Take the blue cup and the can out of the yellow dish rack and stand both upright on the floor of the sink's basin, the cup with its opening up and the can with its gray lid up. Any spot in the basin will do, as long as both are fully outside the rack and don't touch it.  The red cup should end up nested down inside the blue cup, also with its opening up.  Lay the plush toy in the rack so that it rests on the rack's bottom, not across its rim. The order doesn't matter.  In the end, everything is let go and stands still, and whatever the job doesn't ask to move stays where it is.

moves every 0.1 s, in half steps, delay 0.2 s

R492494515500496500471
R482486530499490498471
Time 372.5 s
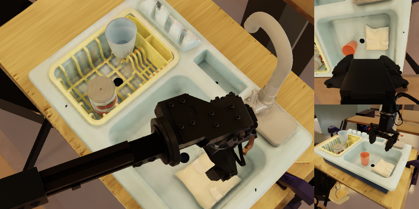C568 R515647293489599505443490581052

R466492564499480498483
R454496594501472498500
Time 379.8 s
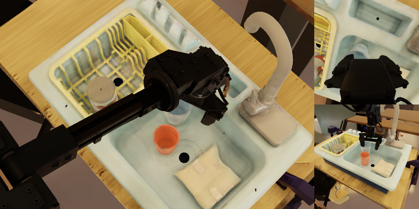C568 R512662314493600504410492543051

R481444478502488493500
R474466466501482489500
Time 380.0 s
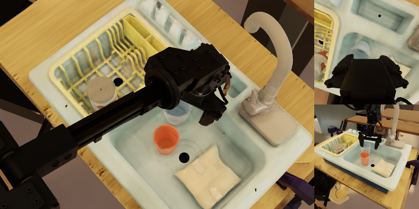C568 R511660314490599502410490542051

R471486456499480488500
R468502455497480488500
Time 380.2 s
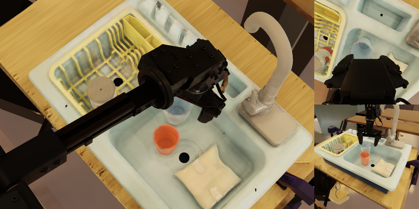C568 R510656312492600503408491537051

R471506458499482488500
R485514475502490491500
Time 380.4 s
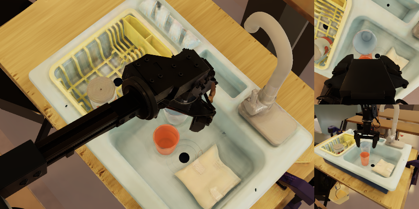C568 R505656307494600500404495529051

R497520488501496496500
R503512495
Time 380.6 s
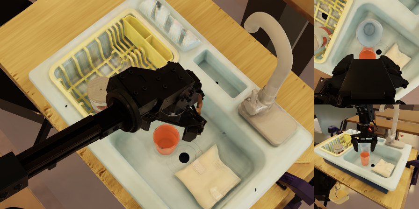C568 R503658304497600500403497525051

R503502497
R503498497
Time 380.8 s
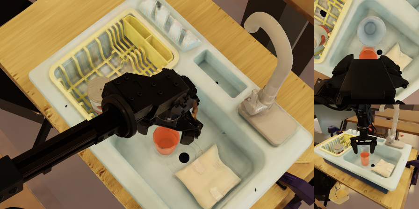C568 R503659304498600501403498524051

R503498497
R503498497
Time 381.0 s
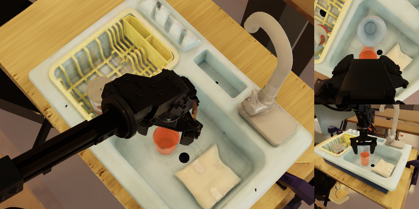C568 R503660304498600501403498524051

R503498497
R501498498
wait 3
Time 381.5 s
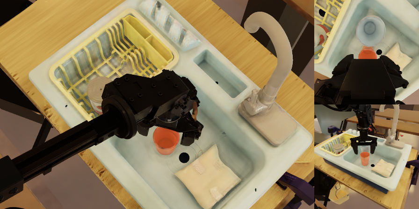C568 R503660304498600501403498524051

hold
R501512498
R503524497
R501526498
R499524498
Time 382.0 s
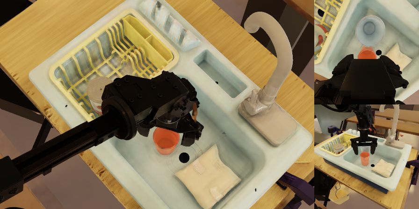C568 R504661303499600501403499524051

R499514498
R499508498
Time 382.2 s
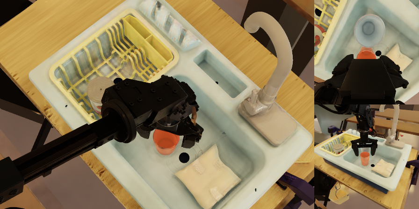C568 R504662303500600502403500524051

hold
hold
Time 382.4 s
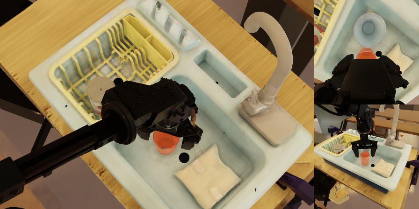C568 R504663303500600502403500524051

hold
hold
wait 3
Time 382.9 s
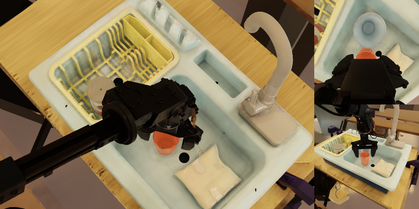C568 R504663303500600502403500524051

hold
R500500500500500500460
R500500500500500500460
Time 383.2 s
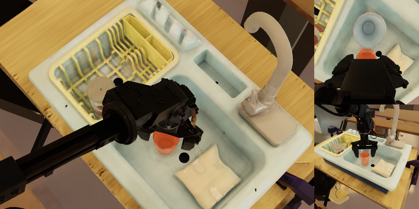C568 R504663303500600502403500524051

R500500500499500498461
R500500500500500500461
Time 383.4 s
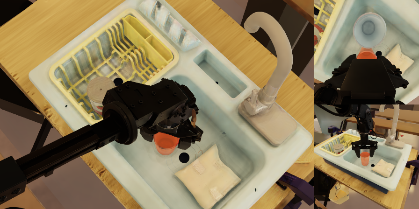C568 R504664303500600502403500524040

R501500502500500500461
R501476502
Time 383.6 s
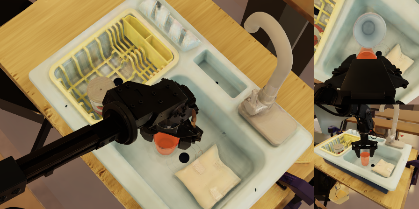C568 R504664303500600502403500524040

R501452502
R500418506
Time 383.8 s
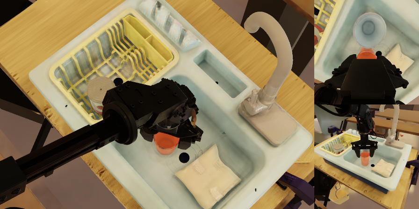C568 R504663303500600502403499524040

R502390514
R504402520504500493490
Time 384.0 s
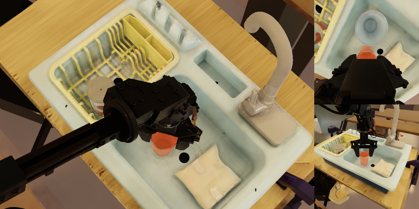C568 R503659302495600498403496524040

R507424525504500493490
R510452543
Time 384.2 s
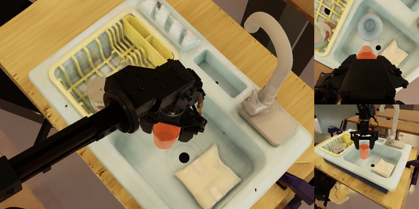C568 R504651303496600499403497524040

R512468563
R508486562
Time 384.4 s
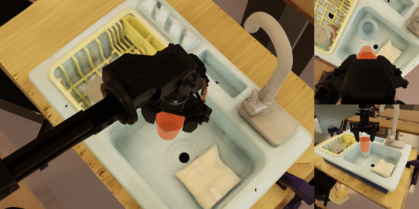C568 R505644305499600501403499525040

R507498552
R503512530
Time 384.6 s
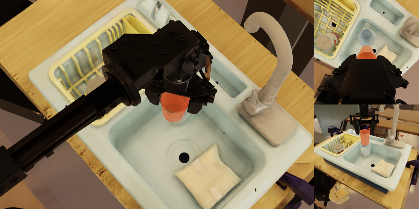C568 R506641311501600502403500525040

R498524515
R497516505
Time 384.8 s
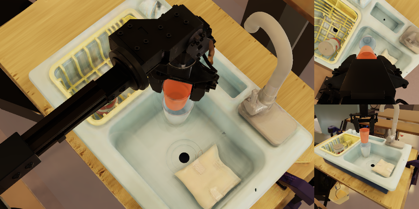C568 R507642315500600501403500524040

R497506503
R497498503
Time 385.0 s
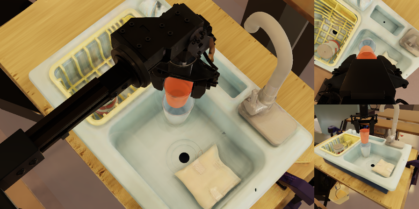C568 R508643315500600502403500524040

hold
R497500503
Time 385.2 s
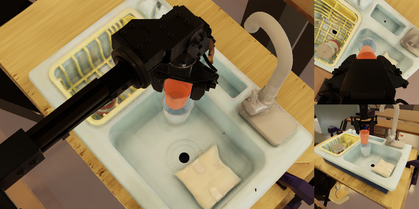C568 R507644315500600502403500524040

R497500503
hold
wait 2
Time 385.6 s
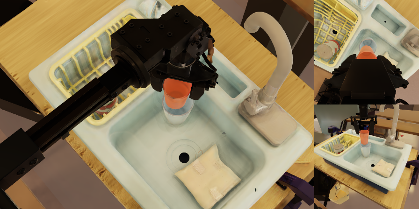C568 R507644316500600501403500524040

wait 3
R504512501
R508524500
R508544500
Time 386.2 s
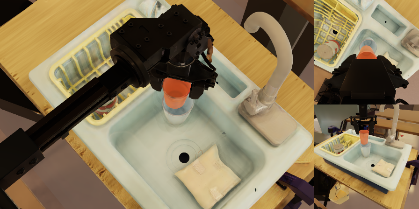C568 R507644316501600502403500524040

R510558497
R505556496
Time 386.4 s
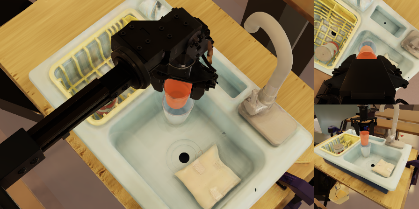C568 R508647316501600502403501524040

R501546498
R501530498
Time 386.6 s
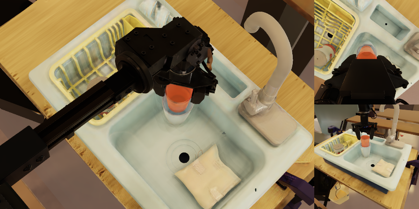C568 R508652317501600502403501524040

R501522498
R503512497
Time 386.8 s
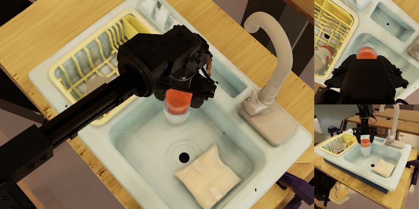C568 R508656317501600502403501524040

R501506498
hold
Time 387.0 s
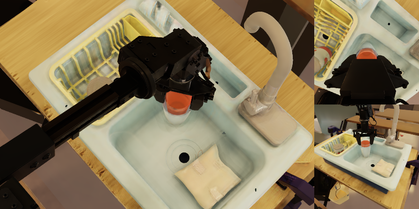C568 R508658317501600502403500524040

hold
R503500497
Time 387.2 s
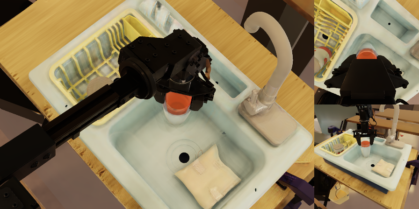C568 R508658317501600502403500524040

hold
R501502498501500502514
R500500500501500502513
R500500500500500500511
hold
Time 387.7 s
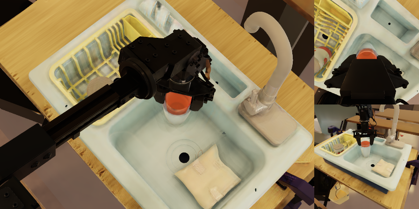C568 R508658317501600501403500524045

R499480502
R499464502
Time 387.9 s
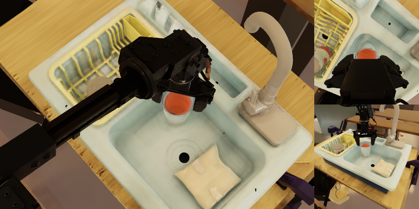C568 R508658317501600501403500524051

R477466509502494499500
R458474514504488499500
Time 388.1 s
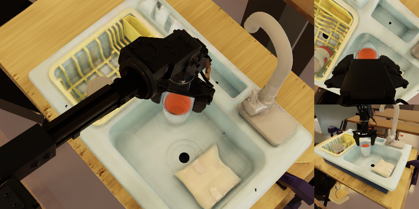C568 R508658316499600500403499524051

R422482525500478500500
R392478537501470498500
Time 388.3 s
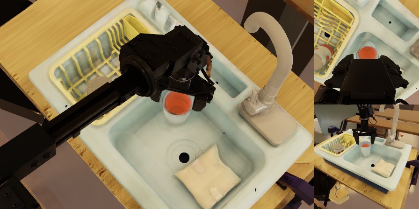C568 R506656317499600500403499522051

R384482546502466499500
R392486544502466499500
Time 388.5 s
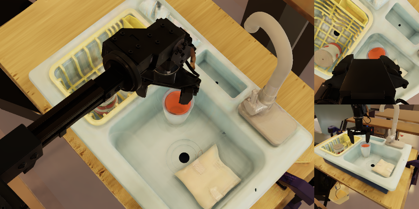C568 R500655319499600500401499516051

R414494533502474499500
R432500524501480498500
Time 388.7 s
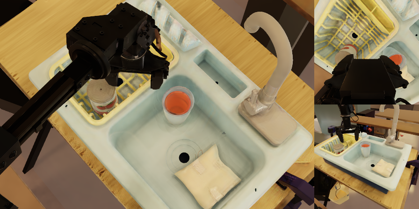C568 R489654324498600500400498505051

R462510513499488498500
R483518505501494498500
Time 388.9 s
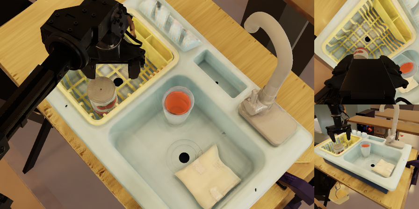C568 R481654327498600500400498498051

R494514502
R498504499
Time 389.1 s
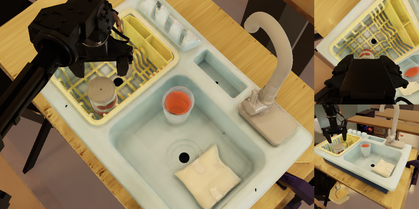C568 R478655328498600500400498495051

hold
hold
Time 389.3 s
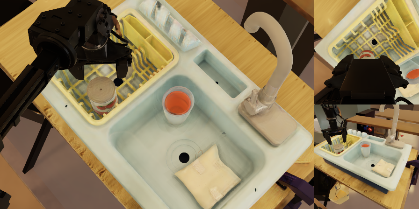C568 R478656328498600500400498495051

R502506493
R505512488
R505514474
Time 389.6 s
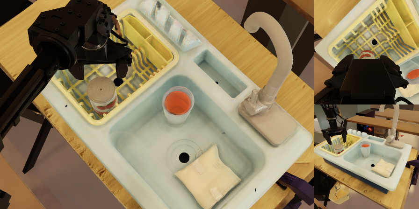C568 R478657328498600500400498494051

R505510465
R503502468
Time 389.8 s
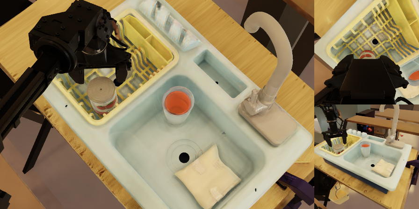C568 R477659326498600499400498494051

R505496476
R507494488
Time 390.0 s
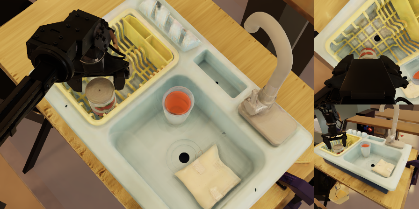C568 R477660323498600499400498494051

R505494494
R505496496
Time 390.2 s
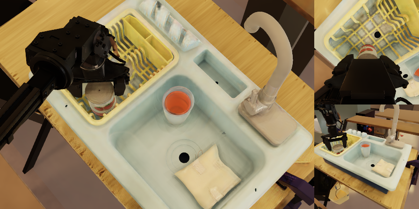C568 R477660322498600499400498494051

R504496499
R503496497
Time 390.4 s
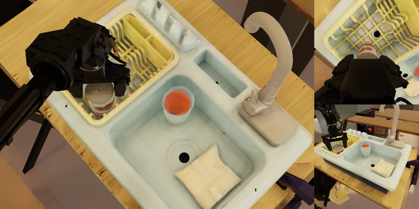C568 R477660321498600499400498494051

R504496499
R503498497
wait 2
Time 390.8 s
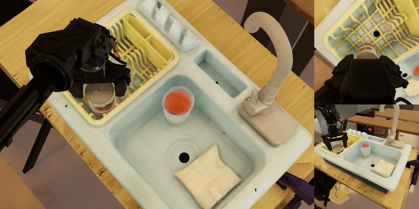C568 R478660321499600500400498494051

hold
hold
